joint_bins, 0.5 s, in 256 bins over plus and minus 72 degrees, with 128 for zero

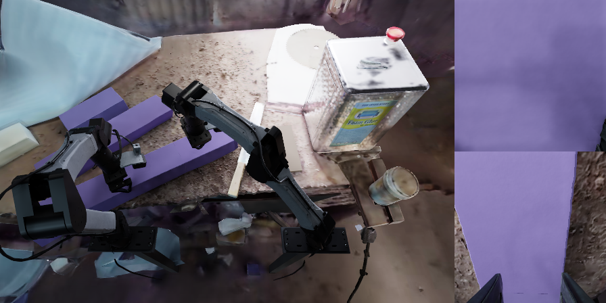R joints 53 142 147 -90 1 114, 300 77 128, 7 6 -100, -88 -47 -9, 42. L joints 10 77 46 -62 5 72, 187 325 64, -4 -10 -99, -88 -47 9, 91. Camera -170 -34 885, 49 1 -87, 1 -100 -1

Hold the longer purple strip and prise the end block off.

128 128 127 129 128 128 109 128 128 128 128 128 128 132
